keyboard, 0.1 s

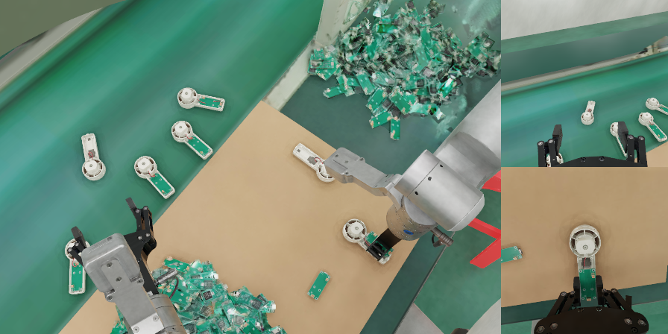R 218 755 175, -1 100 0, 70 1 72, 18. L -191 589 163, -51 24 82, 85 2 52, 71. Camera 804, 0 92 38, 100 0 0

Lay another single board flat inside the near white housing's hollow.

R> f3 x13
